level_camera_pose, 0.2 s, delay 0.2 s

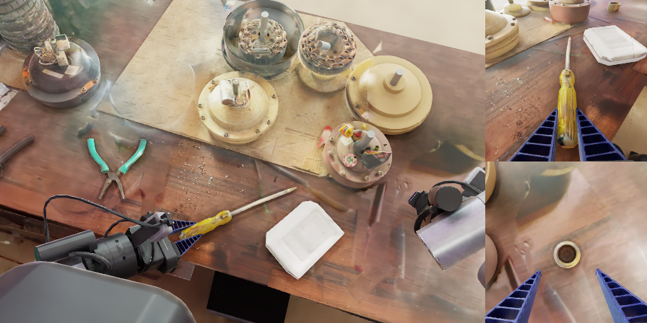R 398 899 241, 31 88 36, 76 0 -66, 79. L -97 946 225, 79 45 42, 47 0 -88, 25. Camera 972, 0 93 37, 100 0 0
R599725310531588536576500434079 L476736306579545542547500412025

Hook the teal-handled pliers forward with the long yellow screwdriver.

R599725310531588536576501435080 L476738306579545542547500412046
